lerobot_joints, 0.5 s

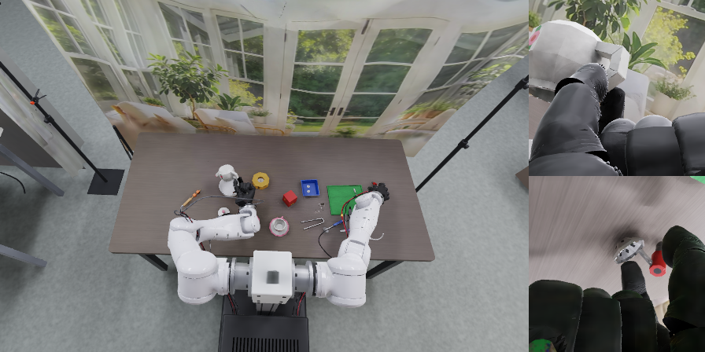R joints -65 -69 101 -42 -42 22 -5, 561 -562 31, 83 17 -53, -7 98 20, 30, tips 8 -121 196, 12 -165 192, -3 -123 118, 10 -123 107, 24 -121 99. L joints 46 -63 9 -81 144 -31 -69, 521 167 165, 60 73 33, 80 -57 -20, 8, tips -13 131 192, -16 148 189, -28 122 116, -12 121 111, 6 120 103. Camera -155 36 1408, 49 -1 -87, 2 -100 2
{"right_j1.pos": -64.8, "right_j2.pos": -68.8, "right_j3.pos": 101.4, "right_j4.pos": -41.6, "right_j5.pos": -41.7, "right_j6.pos": 22.4, "right_j7.pos": -4.9, "right_grip.pos": 32, "right_thumb_x.pos": 8.5, "right_thumb_y.pos": -121.2, "right_thumb_z.pos": 196.4, "right_index_x.pos": 12.1, "right_index_y.pos": -165.1, "right_index_z.pos": 192.2, "right_middle_x.pos": -2.6, "right_middle_y.pos": -123.0, "right_middle_z.pos": 118.5, "right_ring_x.pos": 10.0, "right_ring_y.pos": -123.4, "right_ring_z.pos": 107.4, "right_little_x.pos": 23.6, "right_little_y.pos": -120.5, "right_little_z.pos": 99.2, "left_j1.pos": 46.4, "left_j2.pos": -62.9, "left_j3.pos": 8.8, "left_j4.pos": -81.1, "left_j5.pos": 143.9, "left_j6.pos": -31.2, "left_j7.pos": -68.6, "left_grip.pos": 9, "left_thumb_x.pos": -13.0, "left_thumb_y.pos": 130.6, "left_thumb_z.pos": 192.2, "left_index_x.pos": -15.8, "left_index_y.pos": 148.4, "left_index_z.pos": 189.4, "left_middle_x.pos": -27.5, "left_middle_y.pos": 122.4, "left_middle_z.pos": 116.4, "left_ring_x.pos": -11.9, "left_ring_y.pos": 120.6, "left_ring_z.pos": 111.3, "left_little_x.pos": 6.1, "left_little_y.pos": 119.6, "left_little_z.pos": 103.4}

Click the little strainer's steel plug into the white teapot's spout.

{"right_j1.pos": -64.1, "right_j2.pos": -69.1, "right_j3.pos": 101.5, "right_j4.pos": -38.1, "right_j5.pos": -41.5, "right_j6.pos": 19.9, "right_j7.pos": -7.0, "right_grip.pos": 34, "right_thumb_x.pos": 8.9, "right_thumb_y.pos": -121.5, "right_thumb_z.pos": 196.2, "right_index_x.pos": 12.4, "right_index_y.pos": -164.6, "right_index_z.pos": 191.9, "right_middle_x.pos": -2.6, "right_middle_y.pos": -123.0, "right_middle_z.pos": 118.5, "right_ring_x.pos": 10.0, "right_ring_y.pos": -123.4, "right_ring_z.pos": 107.4, "right_little_x.pos": 23.6, "right_little_y.pos": -120.5, "right_little_z.pos": 99.2, "left_j1.pos": 45.9, "left_j2.pos": -56.3, "left_j3.pos": -1.4, "left_j4.pos": -94.1, "left_j5.pos": 132.6, "left_j6.pos": -25.9, "left_j7.pos": -64.3, "left_grip.pos": 0, "left_thumb_x.pos": -13.2, "left_thumb_y.pos": 131.0, "left_thumb_z.pos": 192.0, "left_index_x.pos": -15.8, "left_index_y.pos": 148.6, "left_index_z.pos": 189.5, "left_middle_x.pos": -27.5, "left_middle_y.pos": 122.4, "left_middle_z.pos": 116.4, "left_ring_x.pos": -11.9, "left_ring_y.pos": 120.6, "left_ring_z.pos": 111.3, "left_little_x.pos": 6.2, "left_little_y.pos": 119.6, "left_little_z.pos": 103.4}
